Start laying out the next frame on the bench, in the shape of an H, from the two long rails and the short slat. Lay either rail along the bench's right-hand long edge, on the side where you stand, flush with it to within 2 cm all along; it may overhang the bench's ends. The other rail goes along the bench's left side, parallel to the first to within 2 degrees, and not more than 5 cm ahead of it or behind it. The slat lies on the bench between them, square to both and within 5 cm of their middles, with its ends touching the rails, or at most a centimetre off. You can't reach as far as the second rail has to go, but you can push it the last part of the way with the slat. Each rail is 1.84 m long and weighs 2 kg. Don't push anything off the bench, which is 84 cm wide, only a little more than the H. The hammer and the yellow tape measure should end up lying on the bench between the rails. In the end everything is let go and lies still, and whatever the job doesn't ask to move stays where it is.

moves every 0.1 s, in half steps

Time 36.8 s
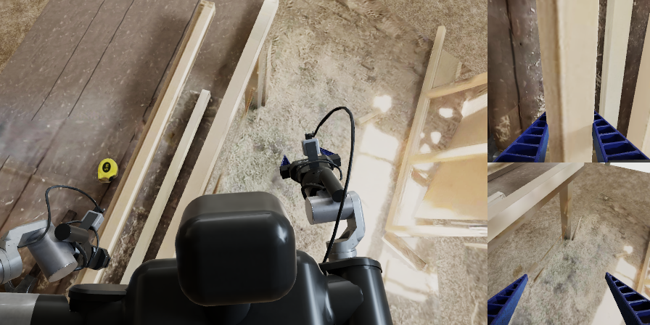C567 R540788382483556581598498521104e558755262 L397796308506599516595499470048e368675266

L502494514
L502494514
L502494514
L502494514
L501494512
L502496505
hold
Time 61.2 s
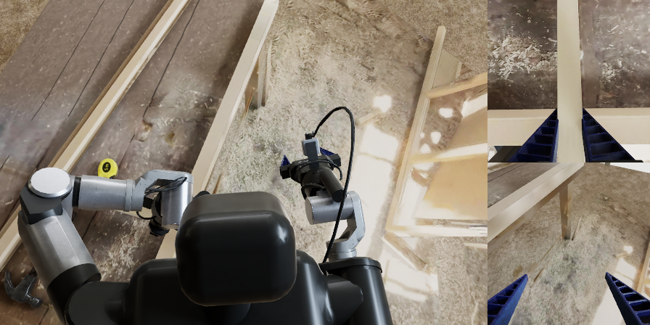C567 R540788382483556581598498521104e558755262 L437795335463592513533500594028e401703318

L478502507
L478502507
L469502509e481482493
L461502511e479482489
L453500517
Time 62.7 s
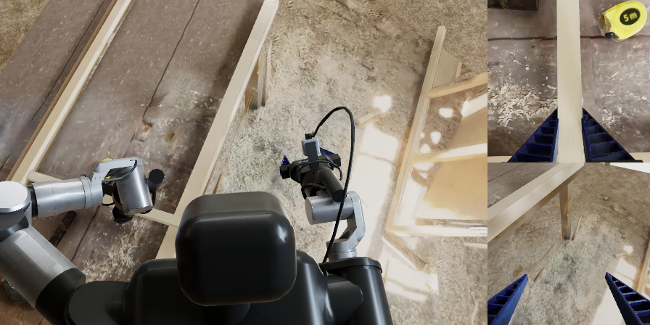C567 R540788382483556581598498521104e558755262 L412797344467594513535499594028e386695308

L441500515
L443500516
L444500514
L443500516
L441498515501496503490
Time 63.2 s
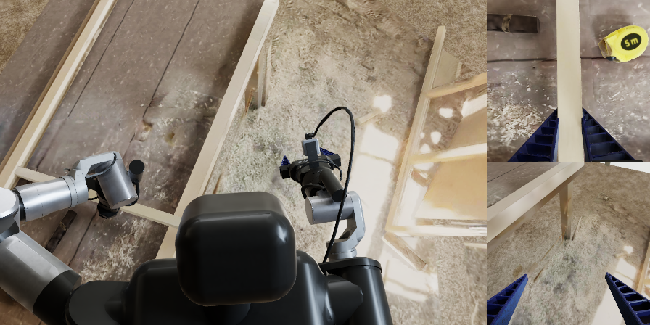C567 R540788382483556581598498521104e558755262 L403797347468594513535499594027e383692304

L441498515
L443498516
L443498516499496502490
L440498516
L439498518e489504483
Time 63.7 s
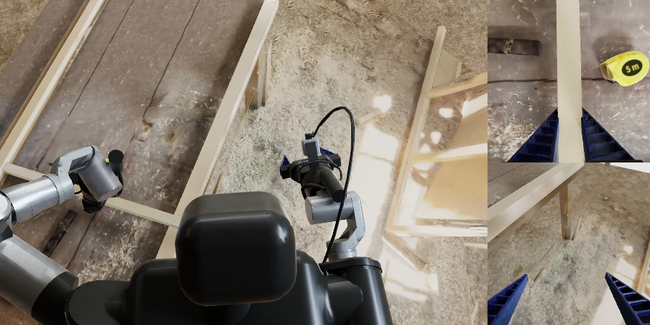C567 R540788382483556581598498521104e558755262 L391797351469594512535500594027e380691301

L440498516e489504483
L443496516
L443496516502496501490
L458496512
L461496511
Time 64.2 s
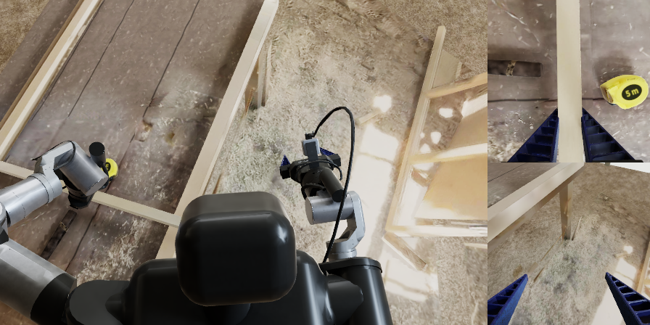C567 R540788382483556581598498521104e558755262 L383797354470595512534499594027e379692299

L461496510
L459496510
L467496508
L470496507
L472496506
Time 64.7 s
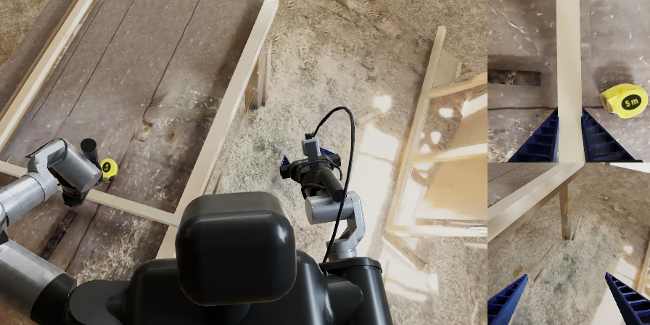C567 R540788382483556581598498521104e558755262 L378797355470595512534499594027e378692299

L472496506
L472496506
L472496506
L478496504
L478496504
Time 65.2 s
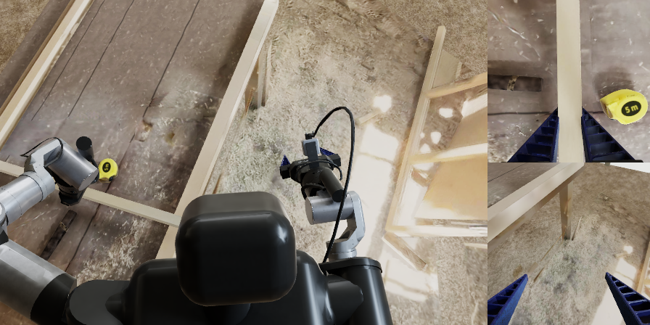C567 R540788382483556581598498521104e558755262 L376797356470595512534499594028e378692299

L476496503
L478496504
L481496502
L483496503
L483496503
L484496501
L484496501
L484496501
L484496501
L480496503500498500490
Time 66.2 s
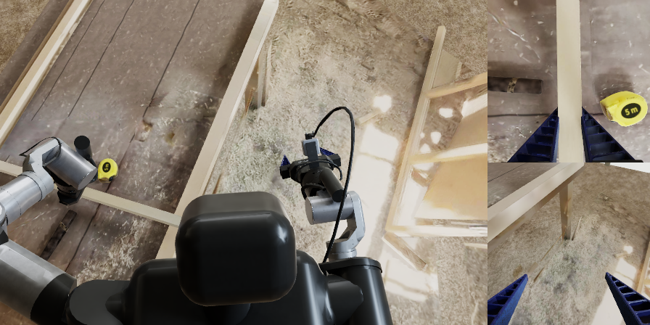C567 R540788382483556581598498521104e558755262 L375797356470595511534499594027e378692299

L478494504
L470492507
L462492508500498500490
L459492510
L458490512500496500490
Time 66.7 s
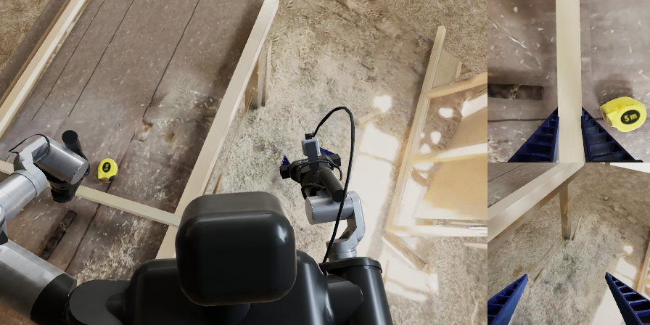C567 R540788382483556581598498521104e558755262 L371796358473596510534500594027e378692298

L461492511501498498490
L461494510501498498490
L461494510
L461494510
L461496510499496502490
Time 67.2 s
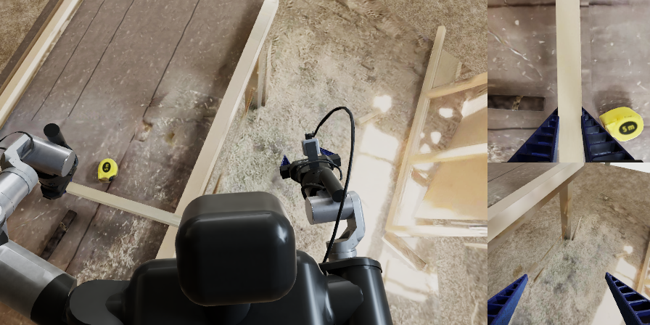C567 R540788382483556581598498521104e558755262 L365796360475596509534500594027e379693299

L463498510
L461498510
L462498508
L462498508
L464498509502498501490
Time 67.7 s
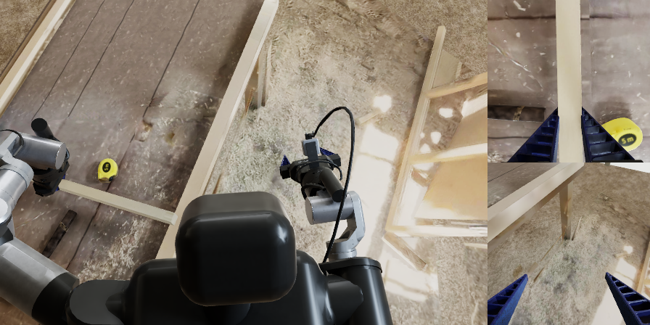C567 R540788382483556581598498521104e558755262 L360796362476597509534500594027e380695301

L467498508
L470498507
L472496506
L472496506
L470496505
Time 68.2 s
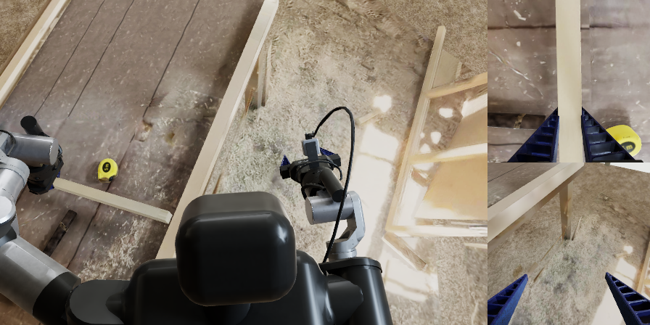C567 R540788382483556581598498521104e558755262 L356796363476597509534500594028e381696302

L470496505
L470496505
L470498507
L472498506
L476496503
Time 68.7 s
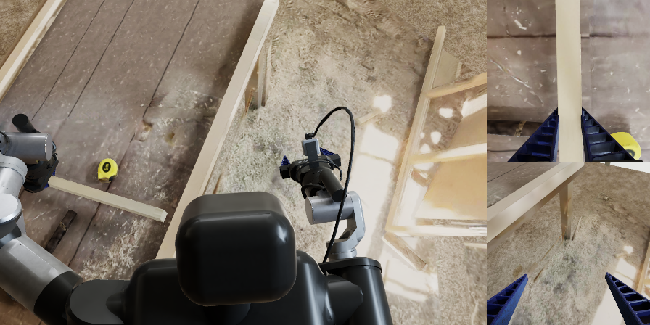C567 R540788382483556581598498521104e558755262 L352796365476597509534500594028e383699303

L484506501502498505490
L489516499503498508490
L491528495503500511490
L494536495504500513490
L495538493503500515490
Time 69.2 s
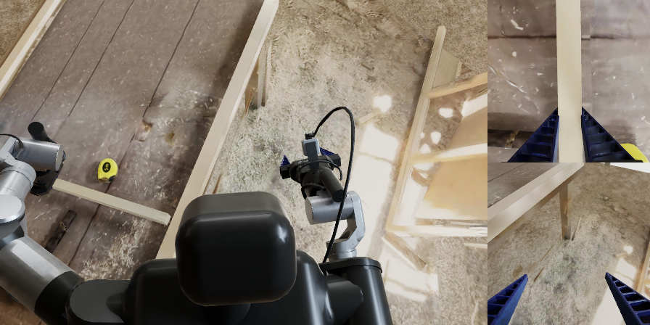C567 R540788382483556581598498521104e558755262 L352802365470595512533499594028e383700303

L496534494503500513490
L497520496501500507490
L499516497500500504490
L503516499502500505490
L504518497502502505490
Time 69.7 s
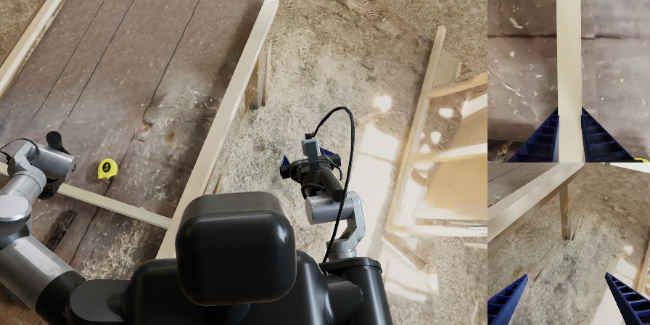C567 R540788382483556581598498521104e558755262 L352807364463592513532500595028e384703304

L505518496502502505490
L504512497
L505512498
L504512502501500503490
L503512499
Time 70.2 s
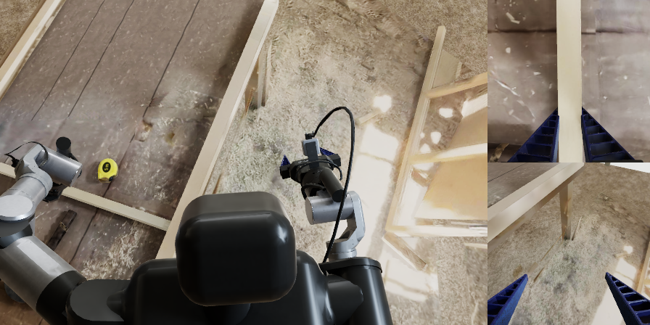C567 R540788382483556581598498521104e558755262 L353810364460591514533500595028e385704304

L501508498
L501508498501502503490
L503510499
L503512499501500503490
L501508498
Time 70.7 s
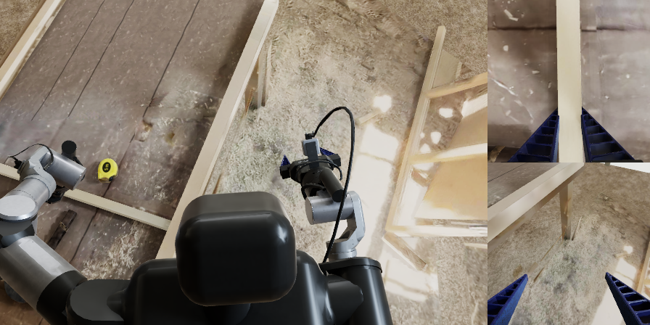C567 R540788382483556581598498521104e558755262 L353812364459590515533499594027e385705304

hold
hold
hold
L498502499500500500527
L498502499500500500527
L498502499500500500522
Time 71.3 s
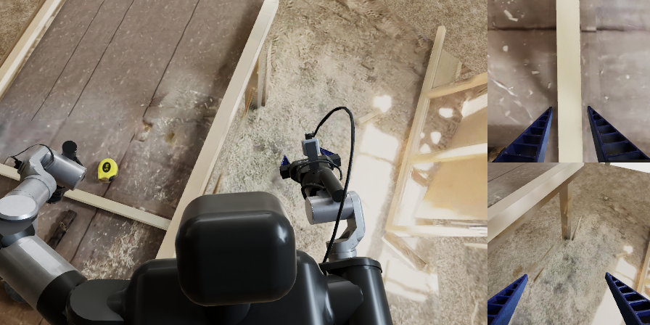C567 R540788382483556581598498521104e558755262 L353812364458590515533499594051e385705304

L501502498500500500505
hold
hold
hold
L499488497
L499472497
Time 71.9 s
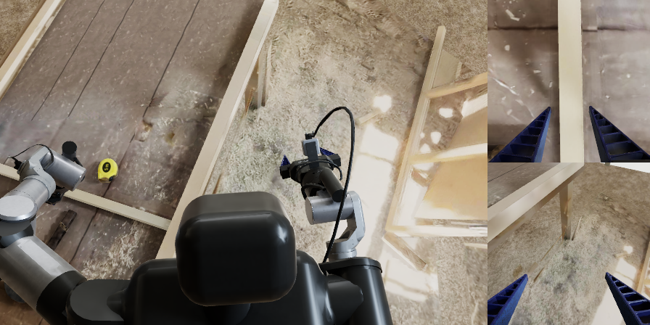C567 R540788382483556581598498521104e558755262 L353811363458590515533499595053e384704303

L499436502500500500521
L503410504500502500521
L505398507500502500540
L508400506501500498531
L508426506501500498518
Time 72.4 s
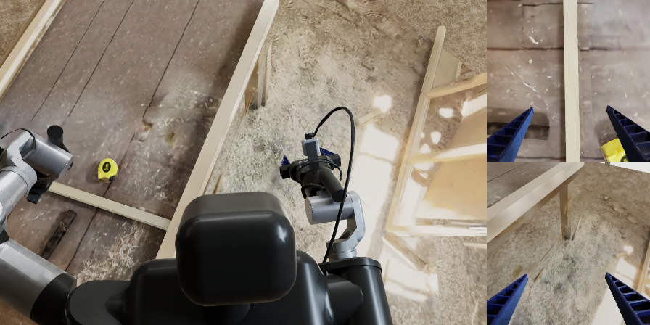C567 R540788382483556581598498521104e558755262 L353789363458590514533500595102e379691299

L504452505
L505482503
L501492503
hold
hold
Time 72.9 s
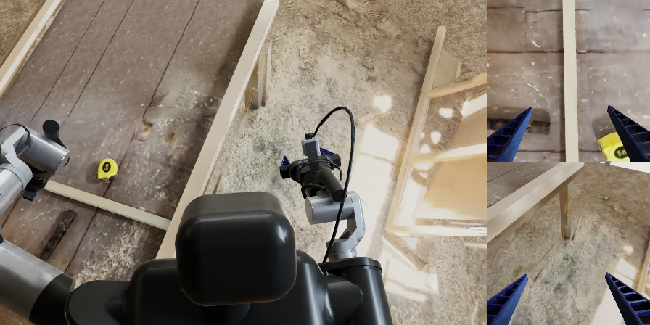C567 R540788382483556581598498521104e558755262 L353785363458590514533500594103e378688298

hold
hold
hold
hold
hold
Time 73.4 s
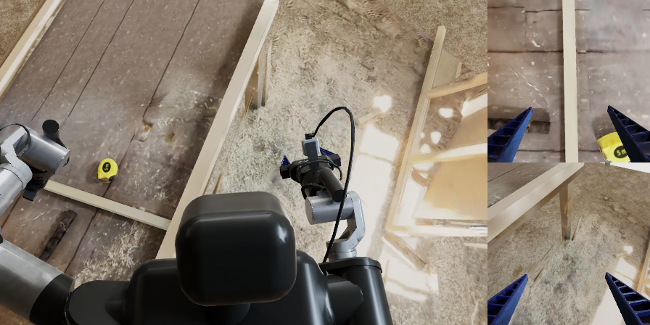C567 R540788382483556581598498521104e558755262 L353785363458590515533500594103e378688298

hold
hold
hold
hold
hold
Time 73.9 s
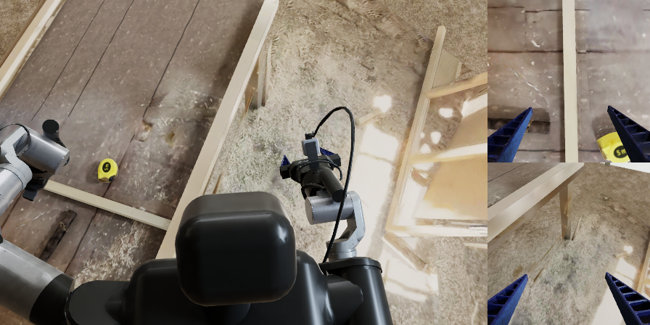C567 R540788382483556581598498521104e558755262 L353785363458590515533500594103e378688298

done
